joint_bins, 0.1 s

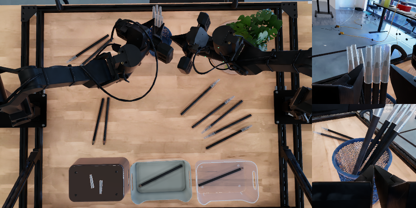R joints -30 104 40 42 -6 -3, 225 -45 106, 38 85 -37, 91 -41 0, 0. L joints 19 109 57 35 -36 -20, 250 7 165, 79 -56 -24, -54 -83 16, 28. Camera -19 12 859, 4 1 -100, -2 -100 -1

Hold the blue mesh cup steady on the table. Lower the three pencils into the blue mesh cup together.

128 128 128 128 128 128 0 128 128 128 128 128 128 0
